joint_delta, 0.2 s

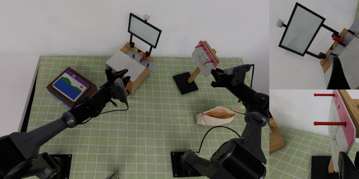R joints -43 83 -59 70 54 -97, 369 -417 271, 86 26 -43, 30 -95 1, 14. L joints -46 89 -55 -17 -21 72, 346 -12 268, 74 -66 -15, -46 -33 -82, 30. Camera -9 4 851, 44 -8 -90, -2 -100 7

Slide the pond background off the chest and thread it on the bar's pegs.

R468457514462552546499 L629490419431790467501
